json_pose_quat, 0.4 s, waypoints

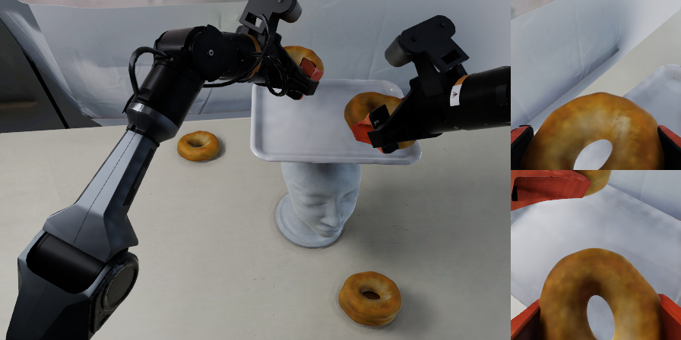R 344 -170 354, 58 34 -74, 50 -86 -1, 78. L 472 -63 355, 58 -63 -52, -74 -67 -1, 84. Camera -17 33 727, 61 -5 -79, -8 -100 0
{"right": {"position": [0.344, -0.170, 0.354], "rotation": [0.098, -0.901, -0.241, -0.346], "gripper": 0.078}, "left": {"position": [0.472, -0.063, 0.355], "rotation": [0.196, 0.796, -0.354, 0.450], "gripper": 0.084}}

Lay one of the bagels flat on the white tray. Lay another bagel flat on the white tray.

{"right": {"position": [0.354, -0.168, 0.361], "rotation": [0.096, -0.898, -0.234, -0.359], "gripper": 0.072}, "left": {"position": [0.464, -0.068, 0.362], "rotation": [0.199, 0.792, -0.355, 0.456], "gripper": 0.077}}
